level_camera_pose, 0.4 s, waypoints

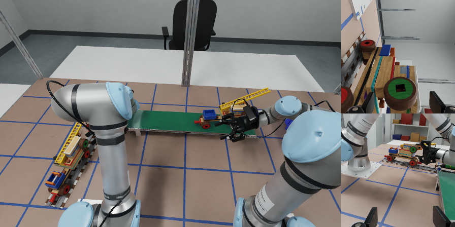R 235 675 500, -94 31 -16, -19 -8 98, 72. L -397 750 498, -64 6 -76, -2 -100 -6, 75. Camera 897, 1 74 67, 100 -1 0
R559669375406531484481492598072 L401687375436506424498400494075

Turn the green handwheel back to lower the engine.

L404686394434526429507409460075
